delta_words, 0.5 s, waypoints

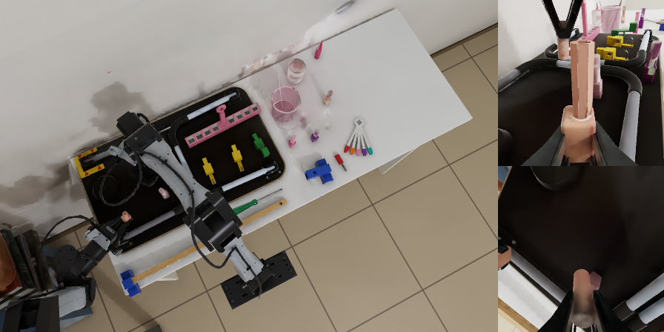R -278 1119 270, -26 95 -18, 40 27 88, 16. L -344 1165 161, 60 19 78, 78 9 -62, 19. Camera 1249, 0 97 26, 100 0 0

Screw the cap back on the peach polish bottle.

R left 1 up 45 near 86 tipaway 8 ccw 17 tipright 2 close 6 L right 0 tipaway 0 close 9
